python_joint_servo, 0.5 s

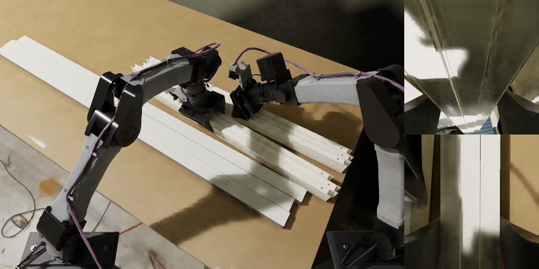R joints 31 124 82 -3 -19 -17, 432 -63 30, 40 63 -66, 84 -54 -1, 61. L joints -37 144 127 -64 10 -90, 379 15 26, 2 -23 -97, 79 -59 15, 62. Camera -165 60 747, 57 0 -82, 0 -100 0
right.servo_j([0.543, 2.157, 1.426, -0.047, -0.338, -0.304])
right.gripper.move(0.061)
left.servo_j([-0.642, 2.521, 2.216, -1.113, 0.176, -1.573])
left.gripper.move(0.062)

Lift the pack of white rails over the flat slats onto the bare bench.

right.servo_j([0.561, 2.054, 1.409, -0.087, -0.292, -0.236])
right.gripper.move(0.045)
left.servo_j([-0.642, 2.561, 2.509, -1.361, 0.169, -1.575])
left.gripper.move(0.044)
